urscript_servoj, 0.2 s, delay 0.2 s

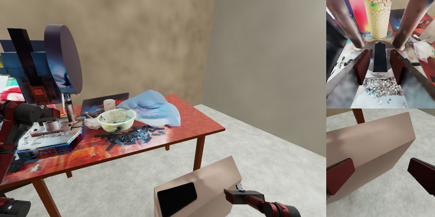R joints 111 -77 -86 -78 18 52 -9, 631 -416 -272, 74 1 -67, 1 -100 -1, 92. L joints -135 -74 98 -101 0 93 -22, 738 606 140, 78 25 -58, 31 -95 1, 35. Torso joints 309. Base. Camera 80 1 505, 91 0 -41, 0 -100 1
servoj([1.9405, -1.3416, -1.5033, -1.3569, 0.3146, 0.9147, -0.1563]) # right
rq_move(1) # right
servoj([-2.3515, -1.2909, 1.7143, -1.7627, -0.0056, 1.6148, -0.3758]) # left
rq_move(159) # left
set_torso([0.309])
set_base([0.000, 0.000, 0.0000])

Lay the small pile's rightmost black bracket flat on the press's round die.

servoj([-2.3516, -1.2906, 1.7143, -1.8089, -0.0052, 1.6638, -0.3757]) # left
rq_move(164) # left
